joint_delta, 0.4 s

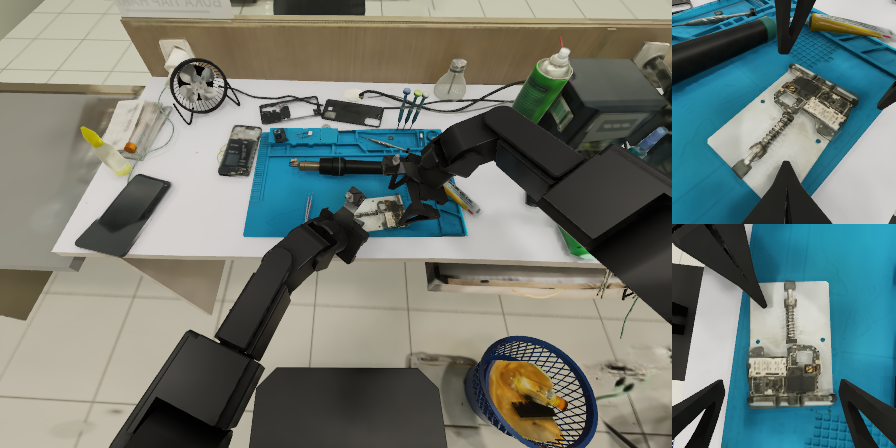R joints -45 22 49 -58 -23 72 38, 567 -98 51, -7 48 -87, 99 13 -1, 88. L joints 6 -3 -23 82 5 -21 -32, 532 -18 17, 59 -57 -58, -69 -73 2, 0. Torso joints 20. Base. Camera 218 26 569, 50 1 -87, 0 -100 -1

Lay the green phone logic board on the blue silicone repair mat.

R500500505498559502442501 L498500499501494508492500
